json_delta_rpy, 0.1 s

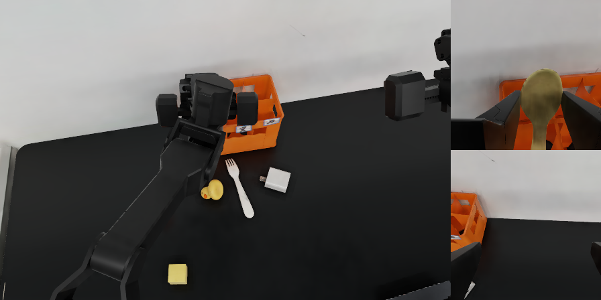R 353 -305 328, 76 -2 -65, -2 -100 0, 85. L 518 -2 195, 88 -22 -42, -24 -97 1, 29. Camera 81 79 740, 48 -13 -87, -26 -97 0

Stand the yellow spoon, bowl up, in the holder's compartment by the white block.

{"left": {"position": {"x": 0.0, "y": 0.7, "z": -4.2}, "rotation": {"roll": -0.1, "pitch": 0.2, "yaw": 0.1}, "grip": 0.27}}
